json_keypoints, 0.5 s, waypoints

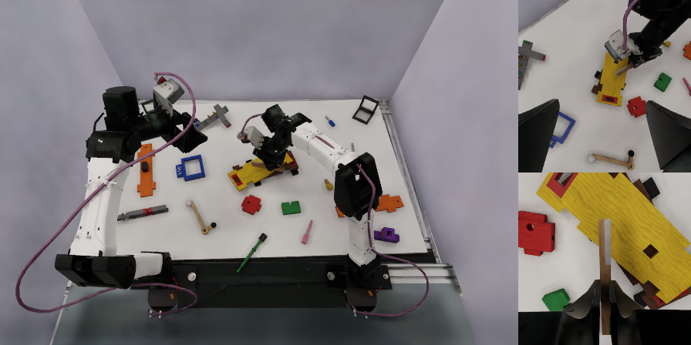R 354 -31 107, 9 44 -89, 96 -26 -4, 10. L 318 180 360, 61 -71 -37, -73 -68 10, 94. Camera -184 -1 961, 51 1 -86, 0 -100 -1
{"right": {"points": [343.0, -84.5, 214.1, 339.4, -27.4, 107.6, 367.9, -35.2, 106.6]}, "left": {"points": [245.4, 264.2, 403.7, 276.8, 141.0, 365.6, 359.5, 218.0, 354.1]}}

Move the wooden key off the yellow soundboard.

{"right": {"points": [261.3, -155.6, 216.4, 293.2, -124.4, 104.6, 303.8, -141.4, 104.7]}, "left": {"points": [245.4, 264.3, 403.9, 276.8, 141.0, 365.8, 359.5, 218.0, 354.3]}}
